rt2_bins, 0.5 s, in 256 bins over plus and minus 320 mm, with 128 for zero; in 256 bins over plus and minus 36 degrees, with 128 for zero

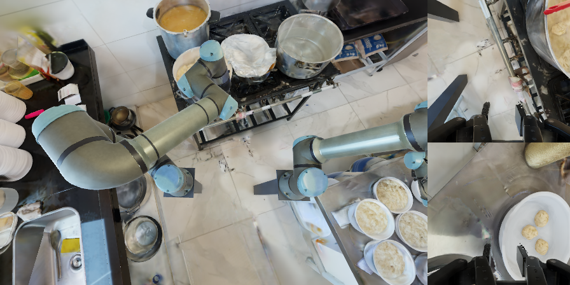R 39 -944 47, -18 -36 -91, -41 -82 40, 37. L 392 52 218, 0 -24 -97, 100 -7 2, 35. Camera -69 90 986, 29 3 -96, 3 -100 -3

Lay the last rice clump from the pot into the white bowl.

1 128 128 128 128 128 128 149 128 128 128 128 128 128 153
